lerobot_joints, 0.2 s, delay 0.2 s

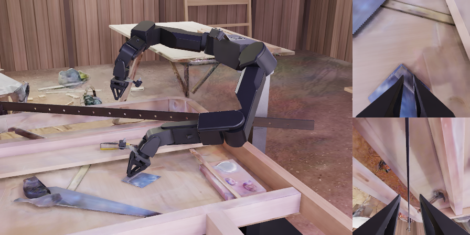R joints -97 34 103 -89 26 79 -21, 502 -227 186, 15 -9 -98, 51 86 0, 39. L joints 49 -39 -66 78 66 25 -44, 573 253 23, 56 -10 -82, -17 -99 0, 20. Camera 911 1683 785, -33 -88 -34, -94 35 0
{"right_j1.pos": -97.5, "right_j2.pos": 33.8, "right_j3.pos": 103.5, "right_j4.pos": -88.9, "right_j5.pos": 25.6, "right_j6.pos": 79.3, "right_j7.pos": -21.3, "right_grip.pos": 39, "left_j1.pos": 48.9, "left_j2.pos": -38.8, "left_j3.pos": -66.1, "left_j4.pos": 77.9, "left_j5.pos": 65.6, "left_j6.pos": 25.2, "left_j7.pos": -43.9, "left_grip.pos": 20}

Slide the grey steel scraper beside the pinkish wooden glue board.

{"right_j1.pos": -97.5, "right_j2.pos": 33.8, "right_j3.pos": 103.5, "right_j4.pos": -88.9, "right_j5.pos": 25.6, "right_j6.pos": 79.3, "right_j7.pos": -21.3, "right_grip.pos": 40, "left_j1.pos": 45.7, "left_j2.pos": -42.0, "left_j3.pos": -66.2, "left_j4.pos": 80.9, "left_j5.pos": 66.1, "left_j6.pos": 24.6, "left_j7.pos": -41.7, "left_grip.pos": 20}
